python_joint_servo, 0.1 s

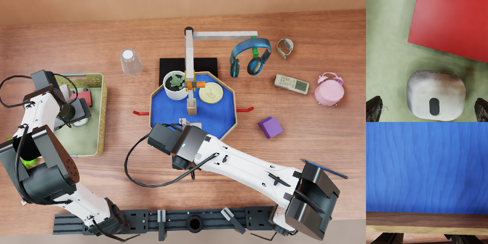R joints 60 99 78 -69 6 60, 174 9 123, 10 -6 -99, -1 -100 6, 41. L joints 24 109 70 -41 -1 1, 344 409 42, 16 9 -98, 40 -92 -2, 80. Camera 33 31 895, 32 0 -95, -2 -100 -1
right.servo_j([1.054, 1.732, 1.363, -1.203, 0.109, 1.047])
right.gripper.move(0.041)
left.servo_j([0.413, 1.898, 1.230, -0.721, -0.019, 0.015])
left.gripper.move(0.080)

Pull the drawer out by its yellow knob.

right.servo_j([1.038, 1.743, 1.325, -1.164, 0.091, 1.038])
right.gripper.move(0.040)
left.servo_j([0.412, 1.940, 1.198, -0.657, 0.008, 0.073])
